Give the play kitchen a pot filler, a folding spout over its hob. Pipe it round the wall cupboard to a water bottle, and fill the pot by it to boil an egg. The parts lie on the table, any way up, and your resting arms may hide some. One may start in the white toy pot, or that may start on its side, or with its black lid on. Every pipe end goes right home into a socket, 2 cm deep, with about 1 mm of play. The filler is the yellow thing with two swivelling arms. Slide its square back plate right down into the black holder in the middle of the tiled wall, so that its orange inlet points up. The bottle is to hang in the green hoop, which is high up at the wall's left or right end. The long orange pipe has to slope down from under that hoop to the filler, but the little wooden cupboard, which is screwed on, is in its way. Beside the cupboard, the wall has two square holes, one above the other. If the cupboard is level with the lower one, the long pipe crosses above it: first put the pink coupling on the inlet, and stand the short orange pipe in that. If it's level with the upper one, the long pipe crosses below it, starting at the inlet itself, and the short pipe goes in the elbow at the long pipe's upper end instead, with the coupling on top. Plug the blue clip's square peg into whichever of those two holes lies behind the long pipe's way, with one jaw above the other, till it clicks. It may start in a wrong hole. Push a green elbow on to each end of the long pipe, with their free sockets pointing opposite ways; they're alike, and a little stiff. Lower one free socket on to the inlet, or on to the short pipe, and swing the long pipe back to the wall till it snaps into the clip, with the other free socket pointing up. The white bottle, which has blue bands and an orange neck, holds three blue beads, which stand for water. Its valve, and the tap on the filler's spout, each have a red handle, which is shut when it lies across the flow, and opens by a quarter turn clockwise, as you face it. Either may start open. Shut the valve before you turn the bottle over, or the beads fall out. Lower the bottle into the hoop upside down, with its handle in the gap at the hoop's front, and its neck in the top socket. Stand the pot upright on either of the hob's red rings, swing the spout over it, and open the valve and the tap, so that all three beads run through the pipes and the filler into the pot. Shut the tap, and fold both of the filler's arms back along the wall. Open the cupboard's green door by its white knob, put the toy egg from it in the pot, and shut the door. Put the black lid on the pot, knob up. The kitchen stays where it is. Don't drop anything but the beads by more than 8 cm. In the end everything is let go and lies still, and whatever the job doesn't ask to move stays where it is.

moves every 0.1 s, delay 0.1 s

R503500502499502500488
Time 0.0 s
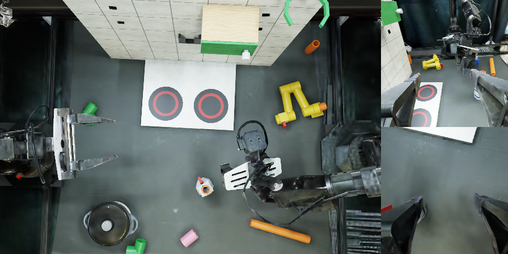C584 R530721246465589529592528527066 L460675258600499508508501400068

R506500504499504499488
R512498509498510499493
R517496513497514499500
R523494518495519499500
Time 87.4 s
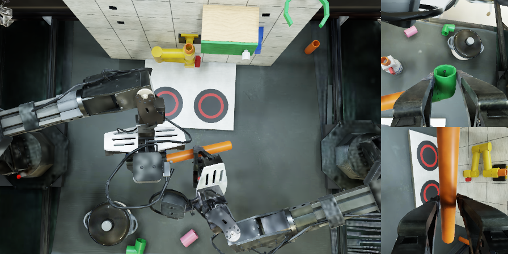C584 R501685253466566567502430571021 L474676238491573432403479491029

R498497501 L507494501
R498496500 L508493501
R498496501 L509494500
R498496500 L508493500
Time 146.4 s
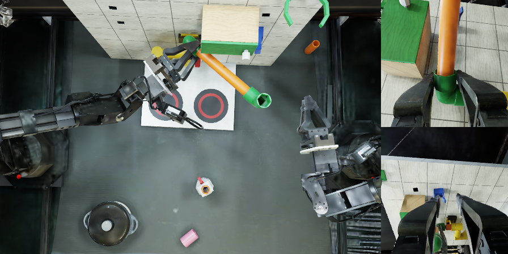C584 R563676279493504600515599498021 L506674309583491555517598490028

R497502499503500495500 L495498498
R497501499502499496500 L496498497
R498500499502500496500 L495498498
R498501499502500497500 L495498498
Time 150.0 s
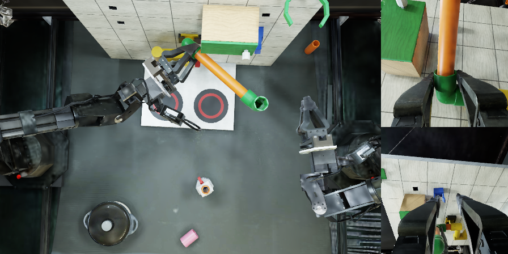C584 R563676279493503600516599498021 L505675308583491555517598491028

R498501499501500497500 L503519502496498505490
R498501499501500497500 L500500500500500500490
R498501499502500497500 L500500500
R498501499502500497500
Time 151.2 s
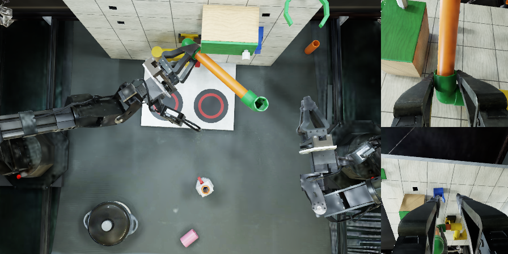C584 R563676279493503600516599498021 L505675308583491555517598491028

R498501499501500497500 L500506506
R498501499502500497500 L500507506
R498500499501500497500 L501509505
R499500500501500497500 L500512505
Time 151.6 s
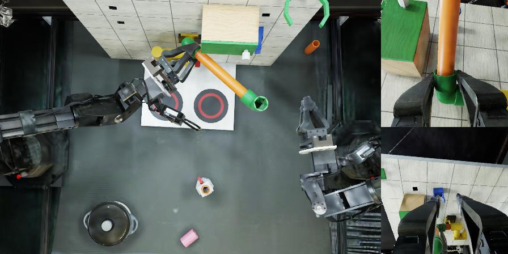C584 R563676279493503600516599498021 L505675308583490555518598491028

R498501499501499497500 L500514505
R498500499502500497500 L500516504
R498500499502499497500 L500514504
R498501499501500497500 L501514503
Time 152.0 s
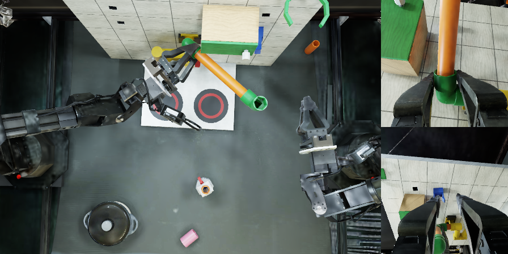C584 R563676279493503600516599498021 L505677309583490555518598491028

R498501499501500497500 L501516502
R498501499501500496500 L501515503
R498501499501500497500 L500518502499499503490
R498501499502500497500 L500520502498499503490
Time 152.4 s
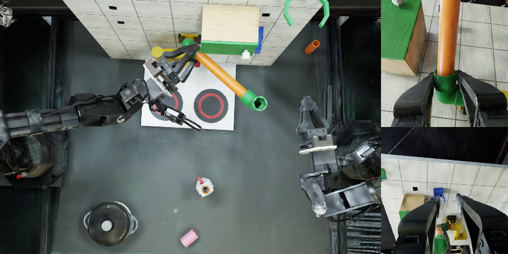C584 R563676279493503600516599498021 L505678309583488555519598492028

R498501499502500497500 L500521502498499503490
R498500499501500497500 L500520502498500503490
L500520502
L500520502498500502490
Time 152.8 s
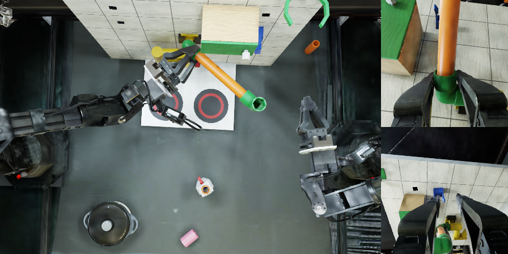C584 R563676279493503600516599498021 L505679309583488555519598492028

R498501499502499497500 L501521502498500503490
R498501499502500497500 L500523502497500504490
L500500500500500500490
hold
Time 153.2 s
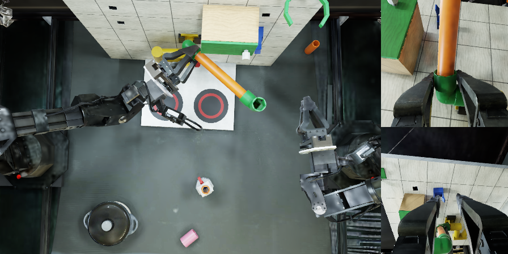C584 R562676279493502600517599499021 L505679309582486555520598493028

L500502499
L500503499
L500503500
L500504500
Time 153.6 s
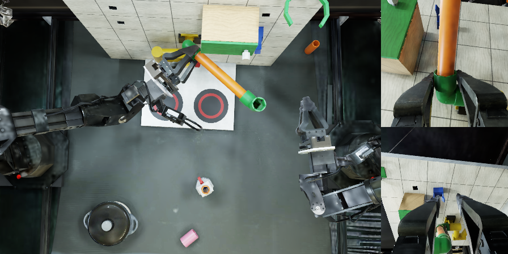C584 R562676279493502600517598500021 L505679309582487555520598493028

L500503500
L500504500
R500499500 L500503501
L500503501499498502490
R501499500 L500504502497496503490
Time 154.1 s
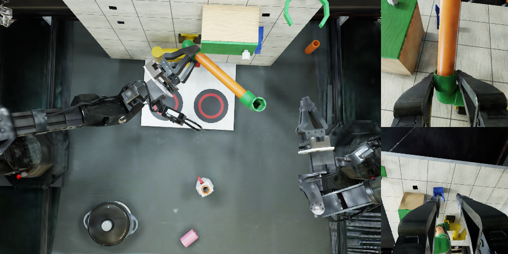C584 R562676279493501600518598500021 L505679309582487555520598493028

R501499500501500501500 L501505503495494504490
L501506505494492504490
L501506506494490503490
L501506506494489502490
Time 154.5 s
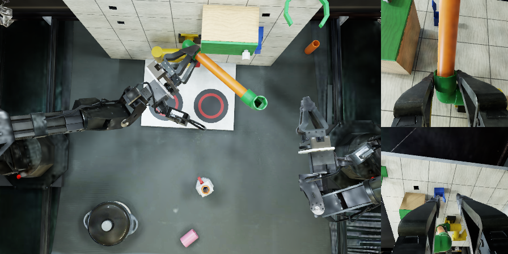C584 R562675279493500600518598501021 L505680309578492562517598491028

L501505506495488501490
R495500501 L502505506496487499490
R491499503 L502505507497487499490
R482498507500502500493 L502504507498487499490
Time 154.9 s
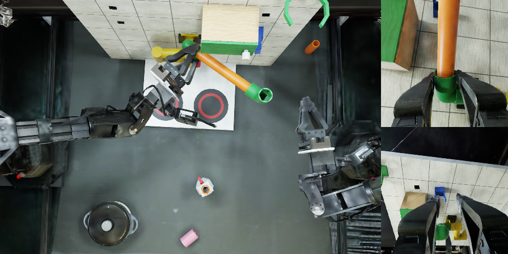C584 R561676278492500600518598502021 L505680310568494573519598490028

R474497509500504501493 L502504506498487499490
R467497512500505500500 L501504506498487499490
R465496512499504500500 L501504506499487499490
R474496510499503501500 L501504505499491499490
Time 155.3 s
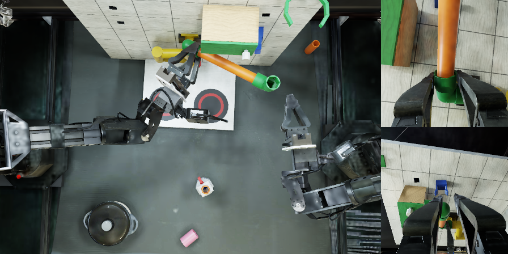C584 R551675281496499600519598501014 L505679312557494582521597492028

R479496510 L501504505499492500490
R481496510500502501500 L501504505499493500490
R483495511 L501505505499493500490
R488496512 L501504504499495500490
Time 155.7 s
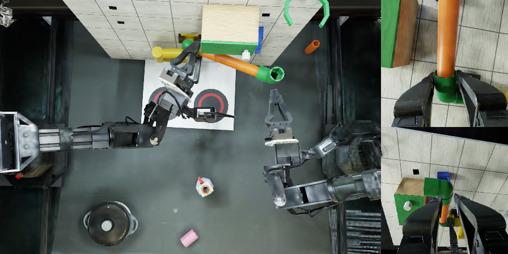C584 R544675284497499600519598501014 L505679312550494586523597493028

R492497512499502501500 L502504504500496501490
R495496512 L501505504500496501490
R496496509 L501504504
R498497509 L501504503
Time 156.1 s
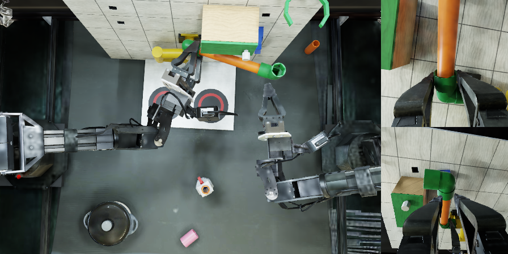C584 R542675287499499600518598501014 L505679312548494588523597494028

R499497510 L501505504
R500497511 L502504503
R501497510 L501504504
R501497508 L501505504
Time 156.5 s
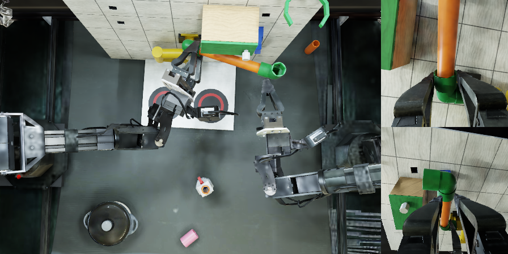C584 R541675289499500600518598501014 L505679312547494588523597494028

R502497507 L501504503
R502497505 L501504503
R502496504 L501505503
R502496504 L501505503
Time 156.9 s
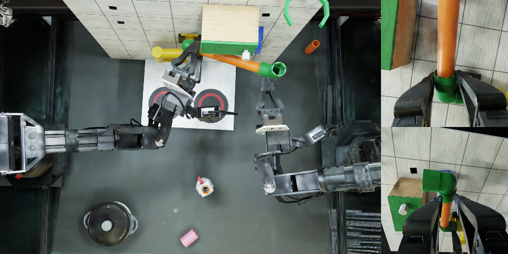C584 R541675290499500600518598501014 L505679313547494588523597494028

R502496504 L501505503
R502497504 L501504504
R502496504 L501504503
R502497504 L501504503
R502496504 L501504503
R502497504 L501504503
R502496504 L501504503
R502497504 L501504503
R502497504 L501504503
R502497503 L501504503
R502497504 L501503503
R502497504 L501503503
R502496504 L501504502
R502496503 L501504502
R502496503 L500505503
R502497504 L501504502
R502497504 L501505502
R502497504 L502504502
R502496503 L501504502
R502497504 L501504502
R502496504 L501503502
R502496505500502501500 L501504502
R502496507500503501500 L501503503
R502495510500505501500 L501504502
R501494511500506502500 L501504502
R500494510499507502500 L501504502
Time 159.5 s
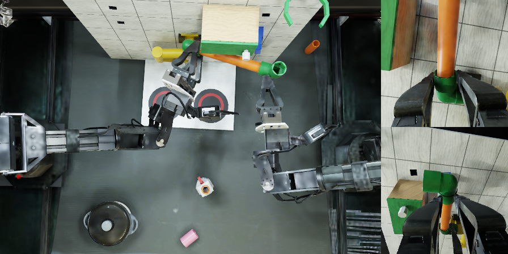C584 R541675291502499600518598500014 L505679313546494588523597495028

R501495510499505502500 L501504502
R502495510499503502500 L501504502
R502495510 L501503502
R503495511500499501500 L501504502
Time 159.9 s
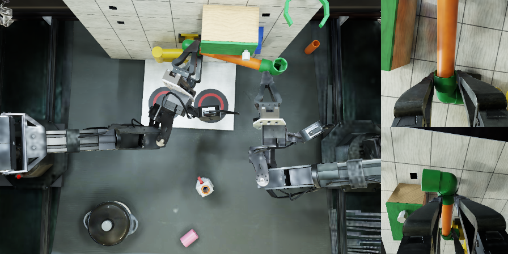C584 R541675293505500600517598499014 L505679313546494588523597495028

R504495512500497501500 L500503502
R505495512500497501500 L500503502
R507497512500497501500 L500504502
R507497513499497501500 L500503501
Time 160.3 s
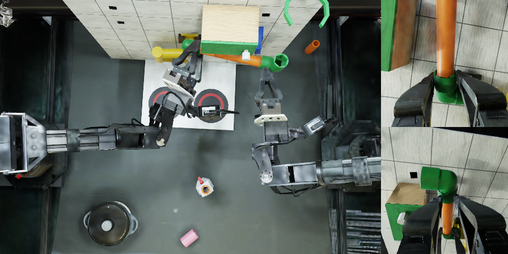C584 R541674295500499600517599501014 L505679313546494588523597495028

R507497513 L500503501
R508498514500498500500 L500502500
R507499514500497500500 L500503501
R508498514 L500503500
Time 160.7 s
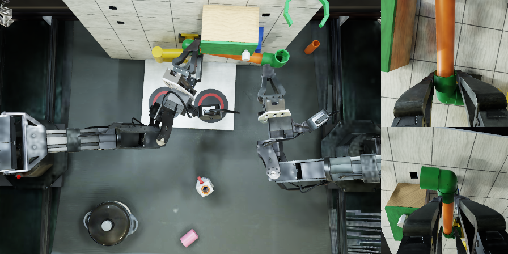C584 R542674297493499600517599502014 L506679313546494588523597494028

R507499514499498501500 L500503500
R507499515499498501500 L500504499
R508499515499498501500 L500503499
R507499514500498501500 L500503499
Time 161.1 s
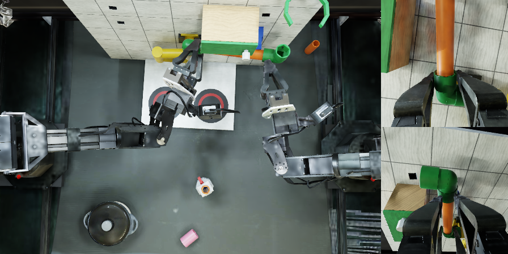C584 R542674300489500599517599502014 L506680314546494588523597494028

R508499515500498501500 L499503499
R507499515500498501500 L499503499
R507499515499498501500 L499503498
R507498515500497500500 L499503498
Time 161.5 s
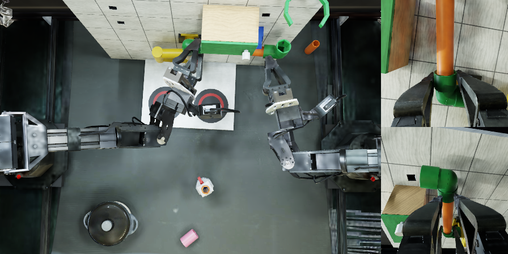C584 R543674302482500598517599503014 L506680314546494588523597494028

R507498515 L499503498
R500500500500500500500 L499503498
R500500500500500500500 L499502498
L499503497
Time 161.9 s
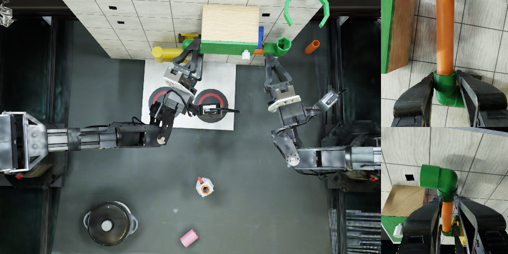C584 R543675302480500598517598503014 L506680314547494588523597494028

R500498502 L499503497
R501498502 L499502497
R501498502 L499503497
R501498502 L499501499
R502498502 L500501499
R501497502 L501501501500500501514
R501498502 L502501501499500501512
R501498502 L502501501500500501510
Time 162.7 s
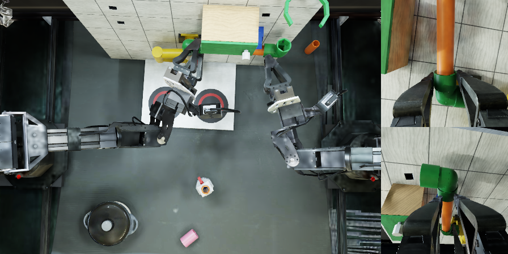C584 R543675302480500598517598503014 L506681314546496589522597493039

R502498502 L502496500
R501498503 L501495500
R501498503 L501496500
R502498504 L501496500
R503498505 L501496500
R503497508 L501496500
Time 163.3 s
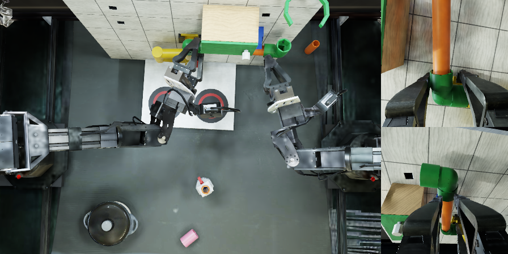C584 R542675302479501598518598503014 L506681314546496589522597493039

R504496510 L501495500
R505496513500502502500 L501496499
R506496515501503502500 L501497499
R506496515501503502500 L500496500
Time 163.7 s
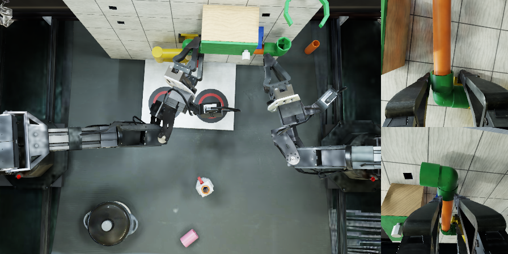C584 R542675304479501598517599503014 L506681315546495589522597494039

R506495515501503501500 L501497499
R506496513 L501497499
R504496509 L500497499
R504497508 L500497500
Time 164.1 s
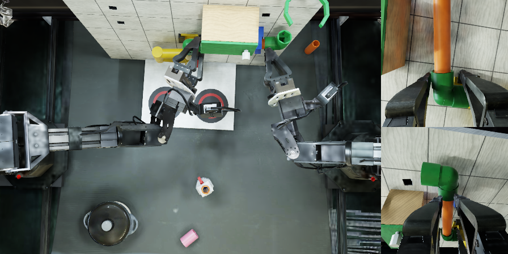C584 R543675306479500598517599503014 L506681315546495589522597494039

R505496508 L501497499
R505496508 L501498499
R505496507 L501498499
R505496507 L501498499
R505496507 L500498499
R505496507 L501497499
R505496507 L500498499
R505495507 L501498499
R505495507 L500498499
R505496507 L500498499
R505495507 L500498499
R505496508 L500498499
R505496507 L500498499
R505496507
R505495507 L501498499
R505495507
R505496507
R506495507
R505495507 L500498499
R506496508
R505496507
R505495507
R505496507
R505495507
R506495500 L499499497
R508495493 L498500495
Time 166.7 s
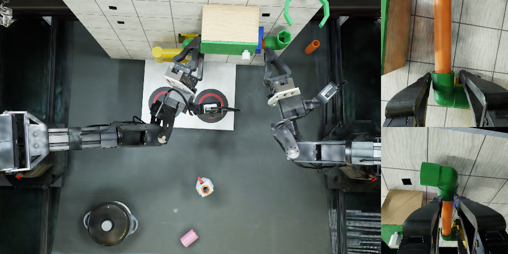C584 R543675306479500598517599503014 L506680315546495589522597494039

R510495478 L495500490
R509495466 L491501485
R507497466 L487502476499500500500
R506497474 L484504470
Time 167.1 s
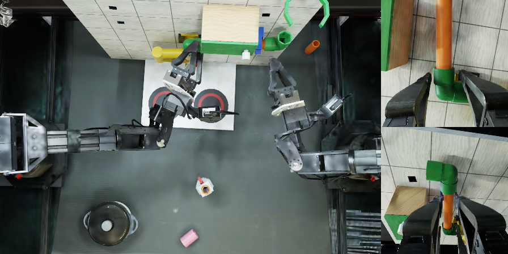C584 R545674297481499598516599504014 L504680311546495589522597495039

R506498487496502520500 L480505466495500499500
R504498495493502539500 L477508465492500500500
R503498500493502539500 L479508472492500500500
R502499501493502537500 L479510472491500500513
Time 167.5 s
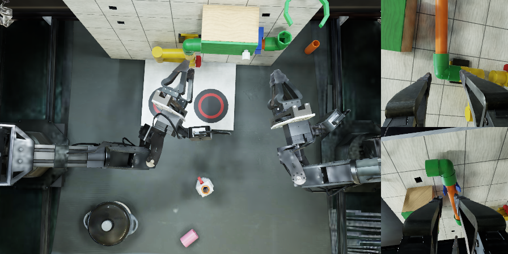C584 R545674293483499599481598497014 L499681298547500588523597488039

R501499501492502539500 L476513470488500501513
R501500500492502541500 L475514468487500501508
R500499500493502541500 L475514465486500501500
R500499500493502541500 L474516466485500501500
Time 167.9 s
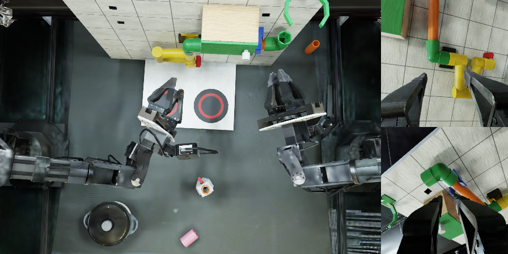C584 R545674293486501599431572489014 L490684286546514587524593472052

R499498500493502542500 L473516466485500502500
R498498500495501527500 L482512477490500502500
R498497500495501528500 L482512477490500502500
R498497500493502535500 L478514475488499502500
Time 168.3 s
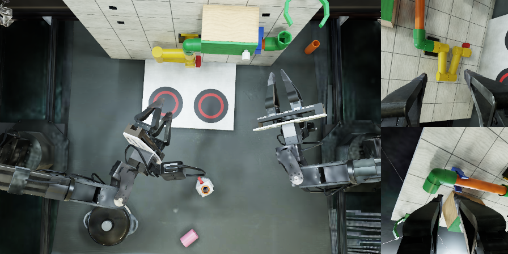C584 R544673293487503599411544487014 L485687278546525585524589461052

R498497500492502542500 L475515468485500502500
R498497500495501528500 L482512476490501502500
R498497500495501528500 L482513476490500501500
R498497500494501535500 L479515475489499502500
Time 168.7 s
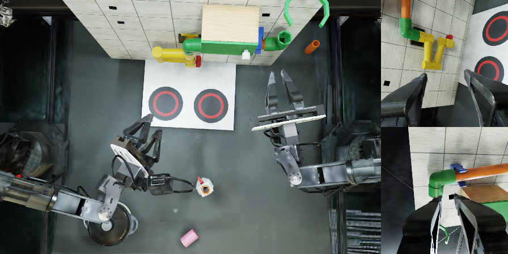C584 R544673293488505599401504488014 L479689268546537580524582448052

R498497500492501542500 L475516467486500502500
R498497500494501528500 L482512476490501501500
R498497500494501529500 L482513477490500501500
R499496500493502536500 L479514475489499502500
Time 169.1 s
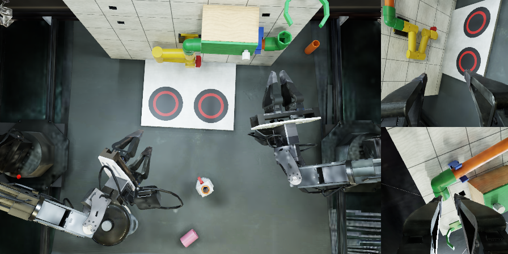C584 R544672293487507599407465491014 L472692259547548574525574437052

R498495500492502543500 L475516467487500502500
R498495500495501529500 L483513476491501501500
R499495500495501530500 L482513478490500502500
R498495500494501537500 L479514475489499502500
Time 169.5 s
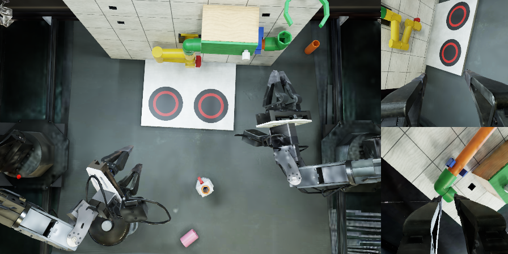C584 R544671293486509599428431497014 L466695249547558567525564427052

R498495500492501544500 L475515466486500501500
R498495500495501530500 L482513476491501501500
R498494500495501530500 L483513477491501502500
R499494500494501537500 L480515475490500502500
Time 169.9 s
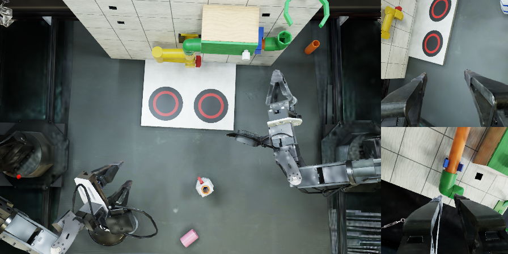C584 R545671293484511598461408504014 L460697240547566558526553419052

R498494500492502545500 L476516467487500502500
R498494500495501531500 L482513476491501502500
R498493500494501531500 L482513477491501502500
R499494500493501538500 L480515474489500501500
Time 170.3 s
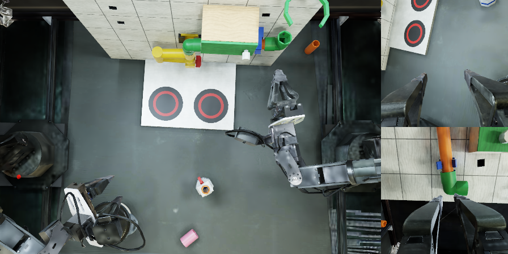C584 R546671293482511598507401512014 L453700229547575547526539412052

R498493500492501545500 L476516467487500501500
R499494500495501530500 L482514477492501502500
R499496501497501516534 L482514478492501502500
R500498502499502509534 L480514474489500501500
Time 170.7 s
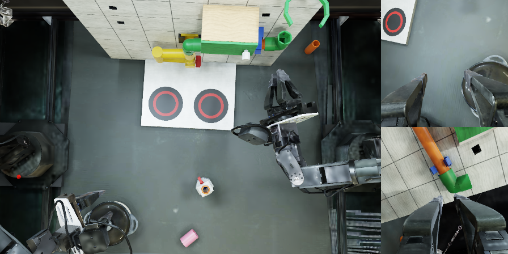C584 R546670293480510597535408517026 L448702220548580538527528408052

R501500502499503508521 L476516467487501501500
R501500502499503506500 L482513477492502502500
R506505505499505508500 L482515477492502502500
R509510508498506512500 L481516475490500501500
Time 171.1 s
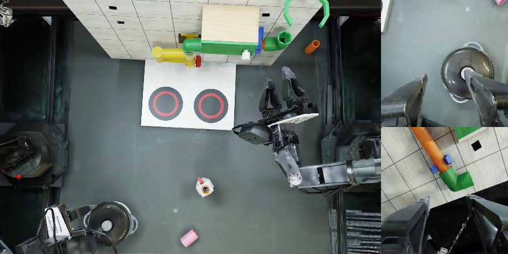C584 R547672294483510598543411516047 L441705209548584524527511404052

R510510508499506511500 L481516476491500501500
R516517511498509513500 L485517480493501502500
R520523513498511517500 L489519485494501502500
R524528515497513519500 L495520491497501502500
